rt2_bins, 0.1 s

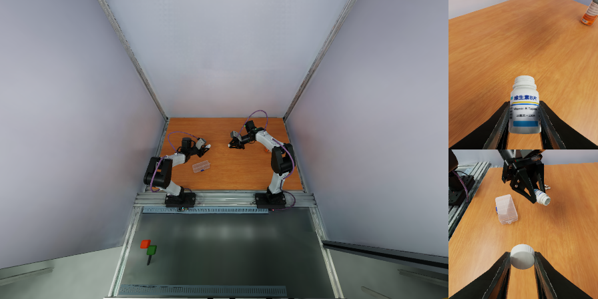R 334 -38 173, -10 85 -51, 99 7 -8, 23. L 353 143 107, 52 -69 -50, -76 -64 11, 27. Camera -162 6 967, 50 0 -86, 0 -100 0

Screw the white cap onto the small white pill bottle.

0 128 128 128 128 128 128 255 124 120 128 120 123 116 255
